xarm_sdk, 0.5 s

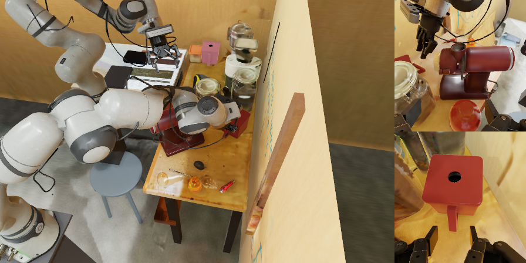R 608 287 118, 20 49 -85, 93 -38 1, 49. L 315 429 288, 42 -62 -66, -83 -56 0, 88. Camera 628 -523 1080, -12 62 -78, 98 18 0
right.set_servo_cartesian([607.8, 287.4, 117.9, 179.7, -31.7, 67.9])
right.set_gripper_position(469)
left.set_servo_cartesian([314.7, 428.6, 287.9, 179.8, -48.9, -55.6])
left.set_gripper_position(846)

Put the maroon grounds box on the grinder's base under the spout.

right.set_servo_cartesian([618.7, 303.6, 80.8, 179.9, -29.0, 73.7])
right.set_gripper_position(532)
left.set_servo_cartesian([314.7, 428.3, 287.8, 179.8, -48.8, -55.6])
left.set_gripper_position(850)
